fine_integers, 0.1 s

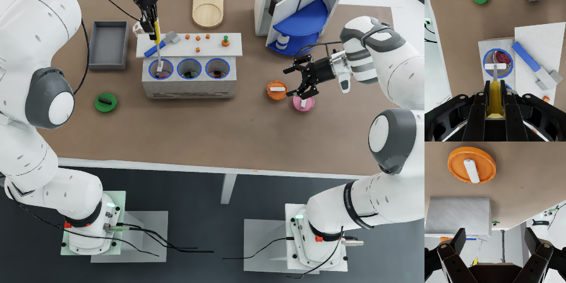R 429 -254 131, -7 81 -58, -100 -8 0, 87. L 499 191 263, -28 -7 -96, 96 -2 -28, 18. Camera -187 -27 1094, 37 1 -93, 6 -100 1
42869,-25378,13058,-17248,15859,8923,8747,49888,19058,26310,-21033,-20898,3762,1783

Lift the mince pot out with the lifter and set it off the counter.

42871,-25392,13030,-17250,15891,8916,8758,49678,19168,22954,-21028,-20860,3826,23
